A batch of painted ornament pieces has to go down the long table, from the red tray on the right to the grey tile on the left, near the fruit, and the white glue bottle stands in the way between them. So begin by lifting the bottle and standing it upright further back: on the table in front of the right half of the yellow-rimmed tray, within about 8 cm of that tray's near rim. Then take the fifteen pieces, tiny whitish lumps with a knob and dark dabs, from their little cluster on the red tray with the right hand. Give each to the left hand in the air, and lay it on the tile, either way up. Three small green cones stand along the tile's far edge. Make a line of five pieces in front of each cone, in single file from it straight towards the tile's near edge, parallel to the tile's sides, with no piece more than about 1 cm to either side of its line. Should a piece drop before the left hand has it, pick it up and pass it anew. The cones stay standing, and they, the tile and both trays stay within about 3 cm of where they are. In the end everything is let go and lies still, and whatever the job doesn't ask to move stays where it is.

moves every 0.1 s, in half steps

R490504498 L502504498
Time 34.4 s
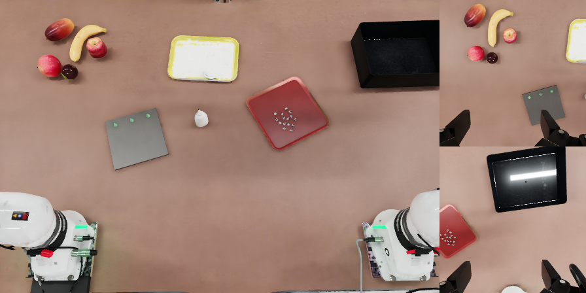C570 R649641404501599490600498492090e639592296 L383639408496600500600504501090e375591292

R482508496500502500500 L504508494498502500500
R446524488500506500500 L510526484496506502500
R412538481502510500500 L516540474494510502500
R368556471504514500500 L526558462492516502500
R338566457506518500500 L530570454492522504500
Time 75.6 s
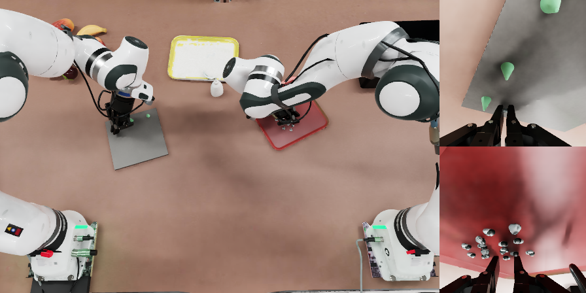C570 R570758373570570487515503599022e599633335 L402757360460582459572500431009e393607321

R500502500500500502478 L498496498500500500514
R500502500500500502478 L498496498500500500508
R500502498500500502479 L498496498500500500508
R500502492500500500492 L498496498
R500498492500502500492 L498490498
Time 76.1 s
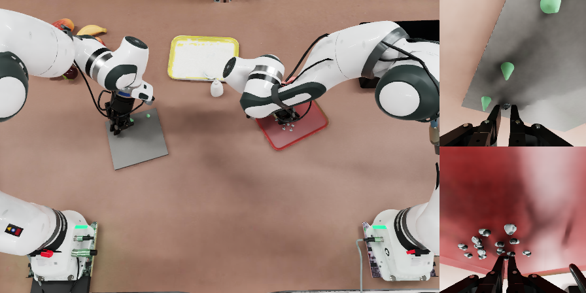C570 R570758374570570488515503599008e599633335 L402757360460582459572500431016e393607320

R500494492500502500492 L498484498
R496470492500500502492 L508460500498500498500
R492446492 L516438500498500496500
R466412492500500514492 L546412504490494482500
R442380492502500526492 L580396504482490466500
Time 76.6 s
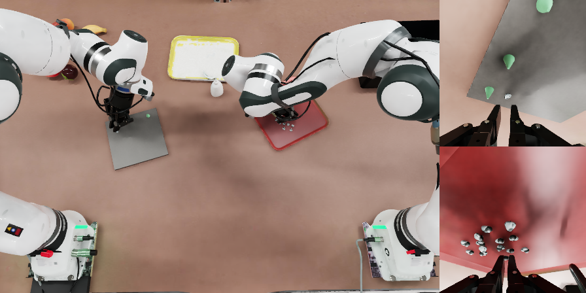C570 R567755375568573489513502599008e600631334 L405750361463582458573498432016e391605318

R404366485502500550492 L618396509470484444500
R382366479502500568492 L640402515464478428500
R374374475504498582492 L654412519459474416500
R374386471505496588492 L660422523455474410500
R376398467505496592492 L668428527453474406513
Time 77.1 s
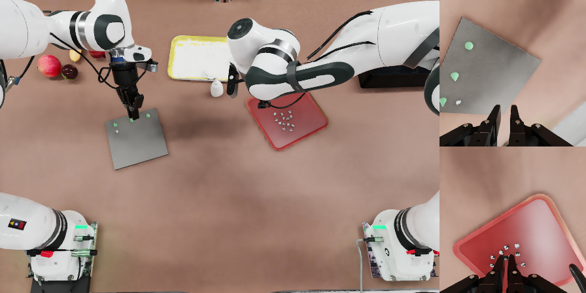C570 R537736377524597494508504600008e611615326 L430731362507578438572453449017e386604318

R376406465505496592492 L676436531453474404513
R376412467505496592492 L680442533451474402513
R372418471505496592492 L682440535451472402500
R372422473505498590492 L678438537453472402500
R370428477503498588492 L674434541455472404500
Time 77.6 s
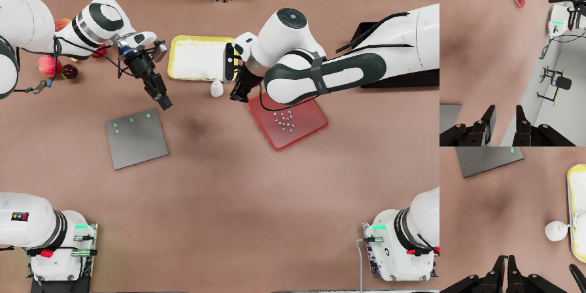C570 R507720375460592500500500600008e622607322 L460718365555539426538410480029e382616332

R382440477502498576492 L652440539463476414500
R388450481498496566492 L632444537468478426500
R416468485494498548492 L598456535478484444500
R438478488490500532492 L570464530486488460500
R464486492490500518492 L550472528492492472500
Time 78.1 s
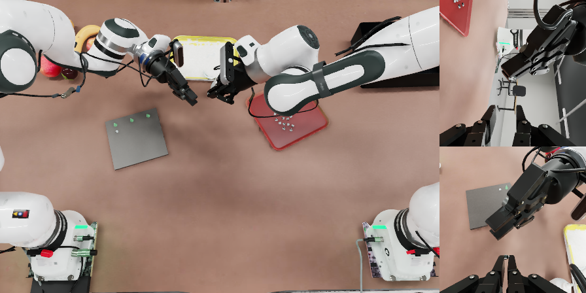C570 R491714373431573501498497600008e628615332 L480713367570507428508400498029e382629342

R476484494492500510492 L540474526496492480500
R486480494494500504492 L536478524496494484500
R490480492494502502492 L536482522496494486500
R494482490494502502492 L532486520496494486500
R494486490494502500492 L530488520496494488500
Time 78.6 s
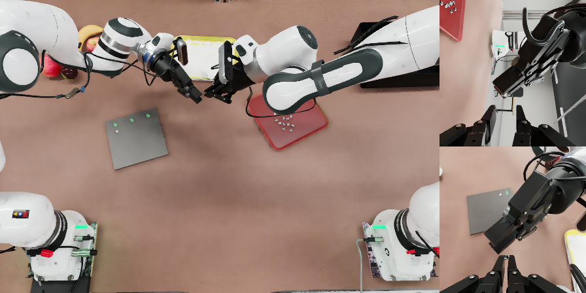C570 R489713374429571500497497600008e628617334 L483711368570505429505400498029e382631343

R496486490494502500492 L526490520496494488500
R496488490494502500492 L524490520496494490500
R498488492 L522490520496492490500
R500492494 L522490518496492490500
R504496498 L518494514496494490500
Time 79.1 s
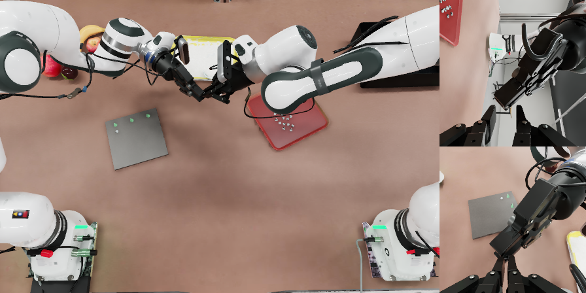C570 R487712372429570499499500600008e628617334 L485710369571502430503400500029e382632344

R508500500 L512498510498498494500
R508500502 L506500506
R508500500
R504498500 L498496500
L496496498
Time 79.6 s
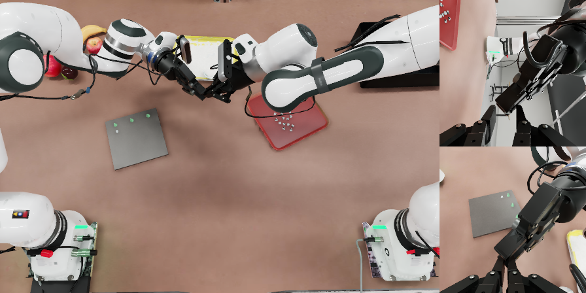C570 R488712373429571499498500600008e628616334 L487710371572500431501400501029e383634345

L496496496
L496496496
L496498498
R502504498 L496498498
R502504498 L496498498
R502504498 L496498498
R502504498
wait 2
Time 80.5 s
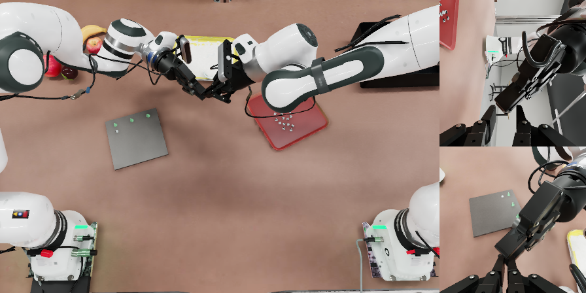C570 R488712372430571499498500600008e628616333 L487710370572500430500400501029e382634345

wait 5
L498502496
L498502496
L498504496
L498504496
L498502498
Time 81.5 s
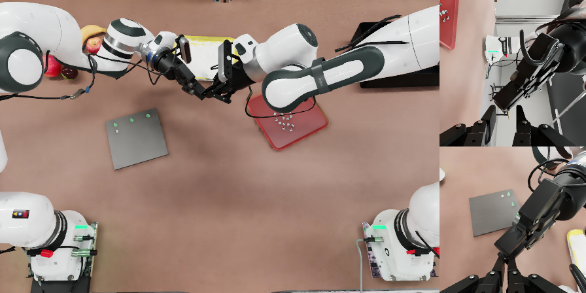C570 R489712372430571499498500600008e628616333 L486709370572500430500400501029e382634345

L500502498
hold
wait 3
L500504502502498500470
L502504502502498500470
L502504500502498500471
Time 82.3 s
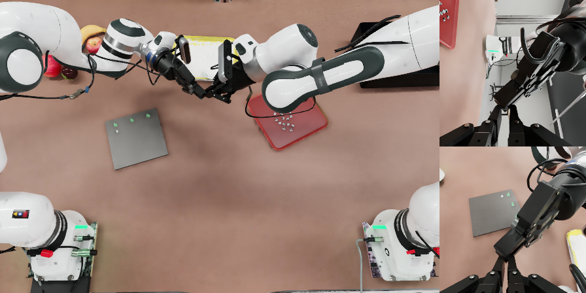C570 R489712373429571499498500600008e628616333 L486710370572500430501400500012e382633345

L504504502500500500485
L502502502500500500491
L502502502500500500491
L500502502500500500491
L496502500
R498500500500500500514 L496502502
L496502500
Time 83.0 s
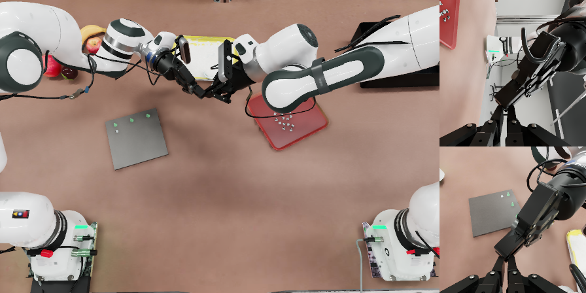C570 R489712373429571499498500600013e628616333 L486710370572500430501400500009e382633345

L496502500
R498500500500500500490 L496500500500500500492
L496500500500500500492
L496500500500500500492
R500500500500498500513
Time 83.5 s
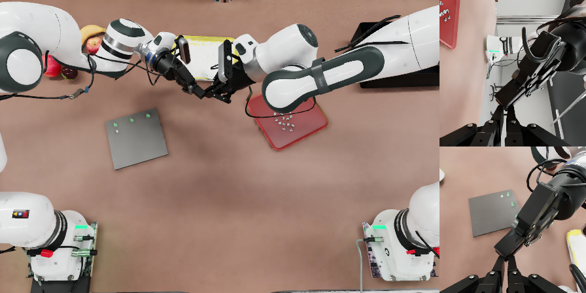C570 R489712373429571499498500600009e628616333 L486710370572500431501400500008e382633345

R500500500500500500514 L496500500
R512504500500498500513 L482502498
R526506500 L468506496
R558518504504494488500 L430516488506504510492
R586526507510490480500 L396526479512508522492
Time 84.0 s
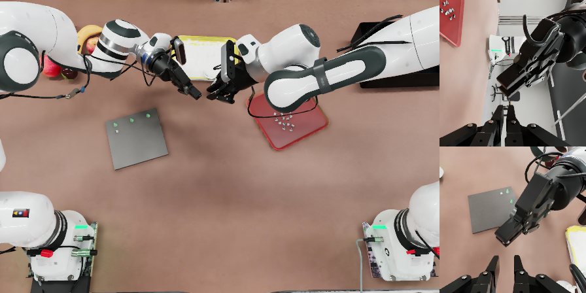C570 R492714373431572499498500600022e629615332 L480713370572503431503400499008e380631343

R612536509518480458500 L362534471520516540492
R630540509526474440500 L344536465528522556492
R640544513536468424500 L338538461536526570492
R644542519545466414500 L340540461540526582492
R640538523547466410500 L346544459541526588492
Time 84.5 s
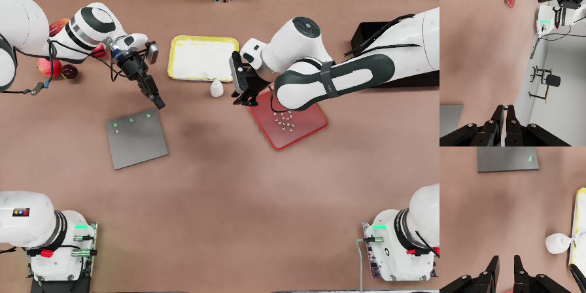C570 R514725374462592500476490597022e626607323 L449722365553541426537410477008e378617333

R634530527547468410500 L348546457543526590492
R630532529545468412500 L350554455543526590492
R628540533545468414500 L348562455543526588492
R624558535543468414500 L354574459543524586492
R618570535543466414500 L360582461543524586492
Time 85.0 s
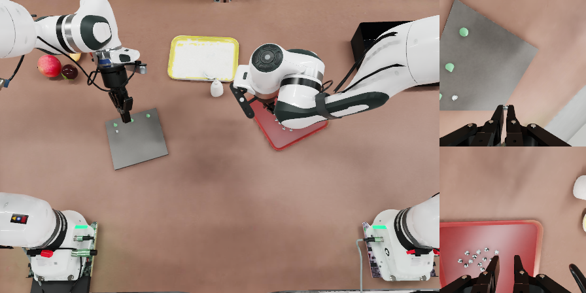C570 R539734376515596525447487584022e615603313 L418734358504578438570453446008e383602316

R596578531538468418500 L388582469540522580492
R572586528536468422500 L416578475538522574492
R540578526530474438500 L454562490530516556492
R516568528526478450500 L480548500526512542492
R502546530518486468500 L496530510516506526492
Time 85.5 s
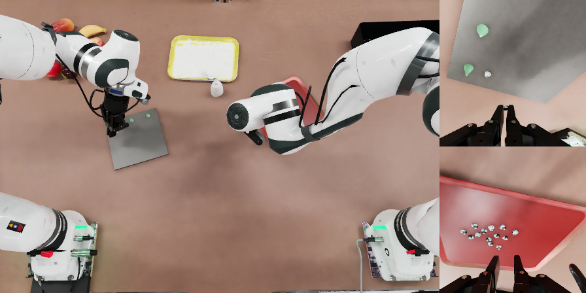C570 R552747376546576546430499571022e603612318 L404746352464582456572494431008e388600311

R496526532514492480500 L500522516510502514492
R496510532510496490500 L502518520506500508492
R498500532510498494500 L502518522506498506492
R498496528510496496500 L504516520504498506492
R500498524510496496500 L506516516504498506492
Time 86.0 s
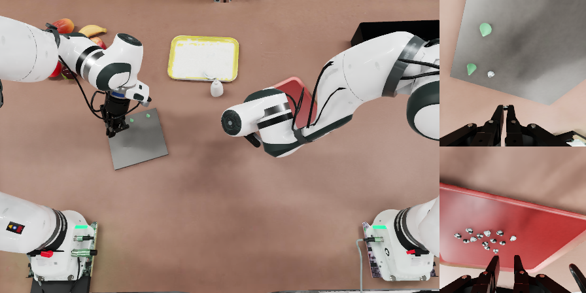C570 R551750378548574547429501570022e599615320 L403746352462582458572497430008e389600311

R500498522508496494500 L508516516504500506492
R500498520508496494500 L508516516504500506492
R498502516506498496500 L508514514
R496504510 L508512512
R498506506 L506506512
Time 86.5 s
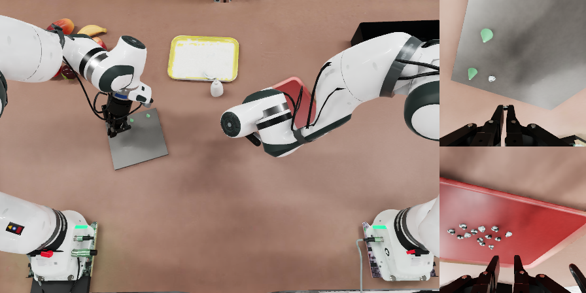C570 R552749380549571550428501569022e599616320 L404748353460582459572500430008e390601312

R498504502 L504502510
L502498506
L500496502
L498494498
L498494496
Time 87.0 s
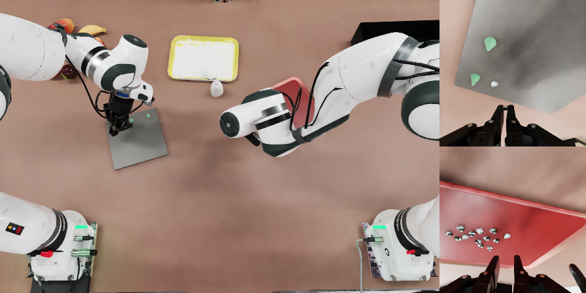C570 R551750380549571551428501569022e598617321 L404749355460582459572501430008e390602314

L498496496
L498496496
L498496496
L498496496
L498496496
L500496498
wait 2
R502500500 L500500500
R502502500 L500502500
R502510500 L500510500
R502520500 L500520500
R502530500498500498500 L500528500
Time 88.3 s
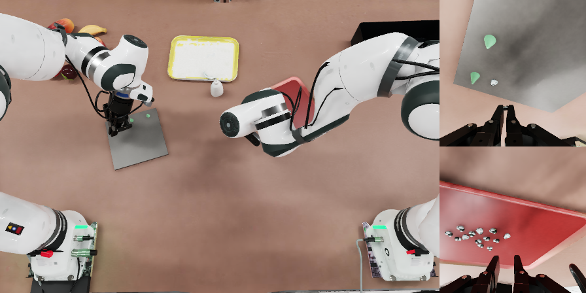C570 R551750380549571550428501569022e598617321 L404749354459582459572501430008e390602314

R502540500 L500536498
R500540502 L502538500
R496538504498500498500 L504540502
R492530506 L504538504
R492524506 L504536506
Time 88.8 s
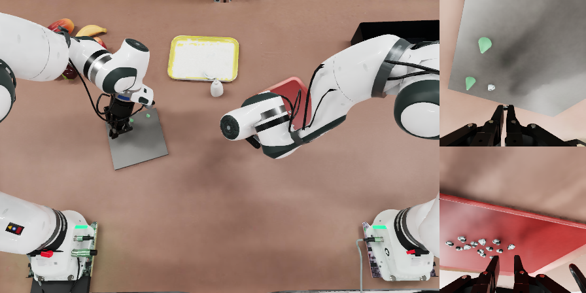C570 R552755380550571549428503570022e597620322 L404752353459581458571500430008e391604316

R492518508 L504532506
R494516506 L504532508
R494516506 L504528508
R494518506 L504526508
R494518506 L504522508
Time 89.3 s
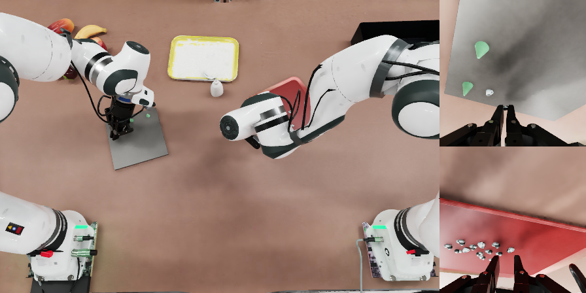C570 R552756380551571549428503570022e596620323 L404754353459581458571500430008e391605317

R494520506 L504520510
R492520506 L504520510
R492520506 L504518510
R492520506 L502516506
R494518506 L502512504
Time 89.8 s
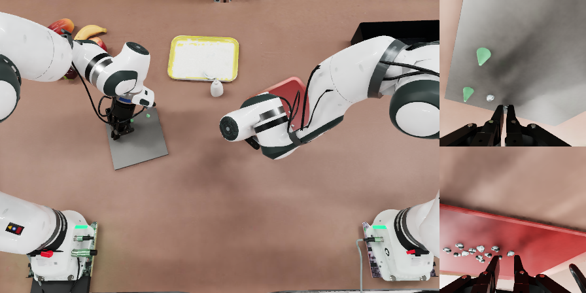C570 R552757380551571549428503570022e596621323 L404756354460582459572500430008e392605318

R494516508 L502506502
R494516508
R494514506
R494514506
R494512504
